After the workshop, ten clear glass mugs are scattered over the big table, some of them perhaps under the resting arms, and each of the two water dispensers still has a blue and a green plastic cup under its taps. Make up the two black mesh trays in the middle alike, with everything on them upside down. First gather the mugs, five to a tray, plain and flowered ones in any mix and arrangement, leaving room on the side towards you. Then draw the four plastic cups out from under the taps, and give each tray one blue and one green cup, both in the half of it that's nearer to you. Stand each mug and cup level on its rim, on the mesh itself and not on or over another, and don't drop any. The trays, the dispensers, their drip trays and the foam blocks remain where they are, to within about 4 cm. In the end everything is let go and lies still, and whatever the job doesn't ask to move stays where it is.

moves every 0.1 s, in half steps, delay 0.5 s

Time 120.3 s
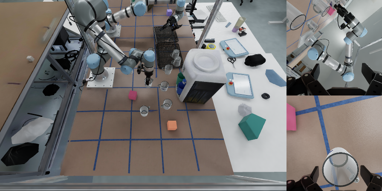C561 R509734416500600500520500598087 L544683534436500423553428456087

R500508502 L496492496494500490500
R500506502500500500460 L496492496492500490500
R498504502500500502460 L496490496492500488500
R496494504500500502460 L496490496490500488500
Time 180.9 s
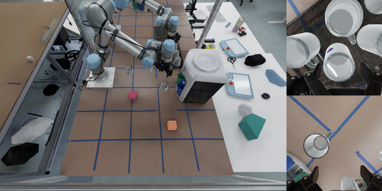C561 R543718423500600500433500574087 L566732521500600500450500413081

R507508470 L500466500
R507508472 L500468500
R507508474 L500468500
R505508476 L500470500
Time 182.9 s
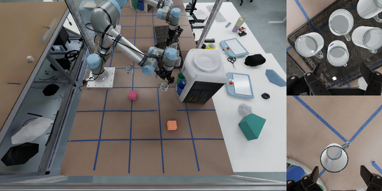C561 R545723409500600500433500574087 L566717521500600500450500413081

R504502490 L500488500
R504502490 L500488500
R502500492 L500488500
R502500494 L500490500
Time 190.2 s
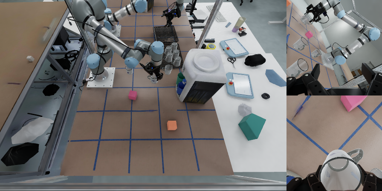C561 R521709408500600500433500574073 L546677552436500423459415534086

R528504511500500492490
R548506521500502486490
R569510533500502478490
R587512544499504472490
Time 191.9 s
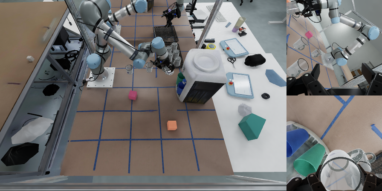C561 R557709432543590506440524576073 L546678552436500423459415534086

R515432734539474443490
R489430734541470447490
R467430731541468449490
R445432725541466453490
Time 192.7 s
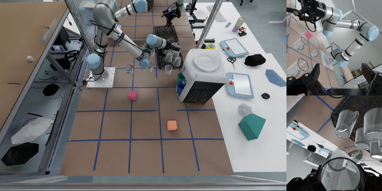C561 R574695483577553534444532576073 L546678552436500423459415534086

R381458659529464469490
R381464641527466473490
R387470622524468477490
R394476604520472482490
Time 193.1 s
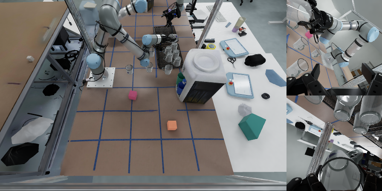C561 R566687509579531553439531573073 L546678552436500423459415534086

R408482584516476484490
R423488566512480488490
R445494547510486492490
R465498531506490494490
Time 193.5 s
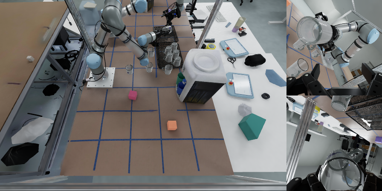C561 R553681528573513567433530568073 L546678552436500423459415534086

R480500518504494498490
R488502510
R494502506
R496502504
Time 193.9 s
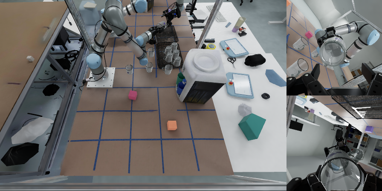C561 R542678539566503575428531563073 L546678552436500423459415534086

R498502502
hold
hold
hold
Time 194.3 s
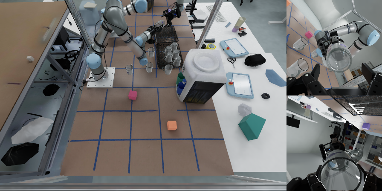C561 R538677542564500577427531561073 L546678552436500423459415534086

hold
R508500510 L494502492
R516500518 L486502482
R525500527 L477502474
R525500527 L475500473
R521500524 L479498476
R516498518 L484498480
R510498510 L488498486500500500460
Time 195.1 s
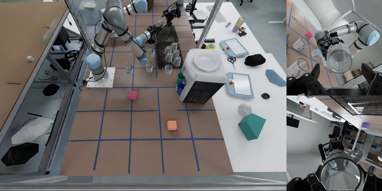C561 R538678542564500577427531561073 L546678551436500423459415534086

R508498506 L492498492500500500460
R504498502 L496498496500500500460
L498498498
L498498498500500500460
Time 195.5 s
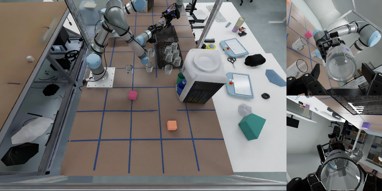C561 R541678545564500577427530561073 L544678549436500423459415534086

L498498498500500500460
R494498492500500498514 L506498508500500500460
R488498482500500498514 L512498516500500500460
R479498472500500498514 L521498524
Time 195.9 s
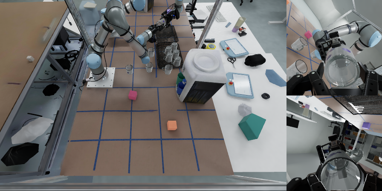C561 R541678546564500577427530561073 L543678548436500423459415534069

R479500474500500500514 L521498526
R500500500500500500514 L500500500
L500500500
R504498506 L496500496
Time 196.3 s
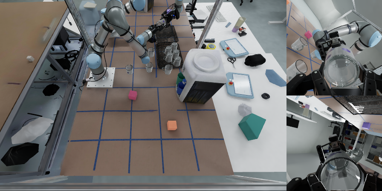C561 R541678546564500577427531561073 L543678547436500423459415534066

R504498506 L496500496
R504500504 L498498498
hold
hold
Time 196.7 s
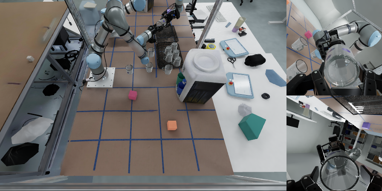C561 R540678545564500577427531561087 L543678548436500423459415534066

R500500498
R498500496
R490500486 L506498508
R482500478 L514498518
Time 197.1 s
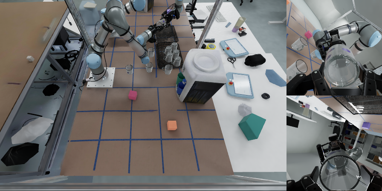C561 R541678546564500577427531561087 L543678548436499423459415534066

R475500469 L523500526502502500490
R471498465 L529506533504500502490
R469498463 L531508535506500502490
R469498463498500502500 L531508537506500502490
R471502461490500512500 L531516533518500504490
R473506461482500522500 L531524531530500505490
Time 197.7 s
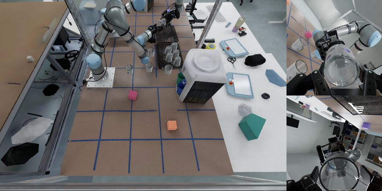C561 R540678544564500577427531561087 L544678549436500423459415534066

R479512460475500535500 L531532527542498507490
R481516460467502543500 L533538525550496509490
R483520462463502549500 L533538523554494509490
R483522462461504553500 L532534521558492509490
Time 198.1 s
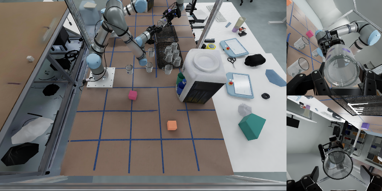C561 R537678541564500577427530561087 L547678552436501423459415532066

R483524462459504553500 L532536521558490509490
R483524462459506553500 L532536521558488509490
R483524462457506553500 L532536521558484509490
R481522464457508553500 L532536521558484509490
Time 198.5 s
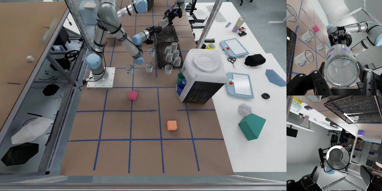C561 R535679536563516576423527558087 L550681555436511424462410519066

R481522464457508553500 L530536519558482507490
R481520464455510553500 L530536519558480507490
R481520462455510553500 L530538519558478507490
R483518462455510551500 L530538519558476505490
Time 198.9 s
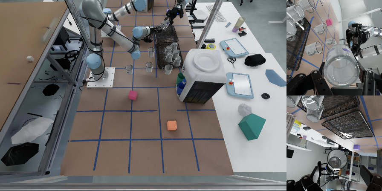C561 R534682532558541570419518556087 L554686558438527426465407495065

R481518460455512551500 L532538519556476505490
R483518458455512549500 L532536519556474505490
R481520456455512547500 L532536519554472503490
R483520456455512545500 L532536519554470503490
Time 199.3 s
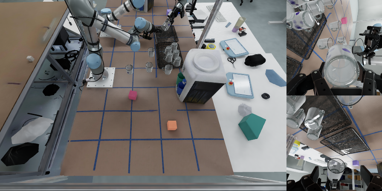C561 R532685527548565558418510557087 L558690560442543431469410470065

R483522454457512541500 L532536519552470501490
R483522454461512539500 L532536521552468501490
R483522454465512535500 L532536521550466499490
R485522456467510531500 L532536521550466497490
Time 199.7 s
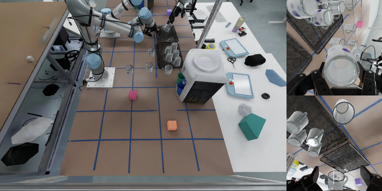C561 R530688523535584542420503559087 L562694562447557437475419447065

R485522456471510527500 L532536521550464497490
R487522456473508525500 L532536521550462495490
R487522456476508521500 L532536519548462495490
R487522456478506518500 L532536519546460493490
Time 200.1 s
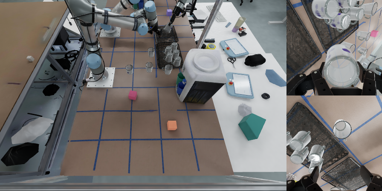C561 R528691517519596523423500564087 L566699565455572446485435426065

R487522458482506514500 L532536519546460491490
R487522458484504512500 L532536521544458491490
R487522458488504510500 L532536521542458489490
R489522456490504508500 L532536521542458487490
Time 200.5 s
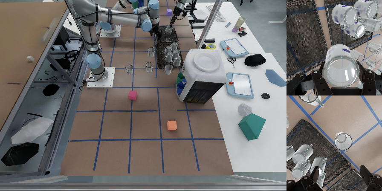C561 R527694512509599512425499566087 L569703567463581455495450414065

R489522456494502506500 L532536521540458487490
R487524456 L530536519538458485490
R487524456 L530536519536458485490
R489522456 L528536519534458483490
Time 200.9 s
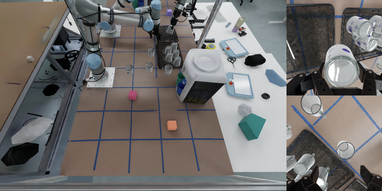C561 R525696507503600504427500568087 L573707570472590466509467406065

R489522456 L528538517532460483490
R489522456 L526540517530462483490
R489522456 L526540515528464483490
R489520458 L522542514524468485490
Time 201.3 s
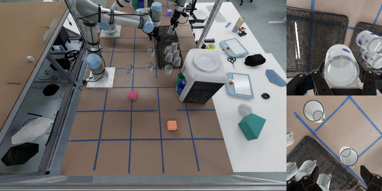C561 R524699502500600500428500569087 L577712572482596478524482405065

R489520458 L520544512520474488490
R489522458 L516544512516478488490
R489522458 L514546510514480490490
R489522456 L510548508510486494490
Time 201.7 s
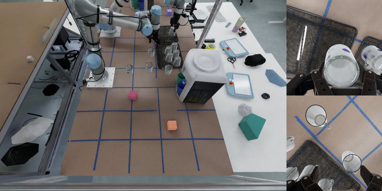C561 R522702497499600500428499569087 L580716574491599489539493408065

R487522456 L506546506506490496490
R487522456 L504544504504494498490
R487522456 L502542502
R489522458 L500542500
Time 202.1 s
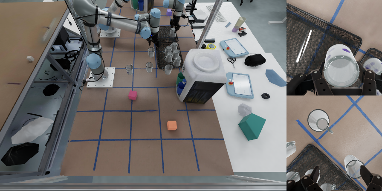C561 R521705492499600500428499569087 L583720576498600497550498413065

R489522458 L500542500
R489520458 L500540500
R489520458 L500534500500500502516
R489520458 L500526502500500502516
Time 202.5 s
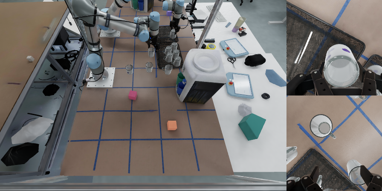C561 R520708487499600500428500569087 L584725576501600500554500416065

R489522458 L500520502500500502516
R489522458 L500514502500500500516
R487522458 L500512502500500500513
R487522458 L498510502
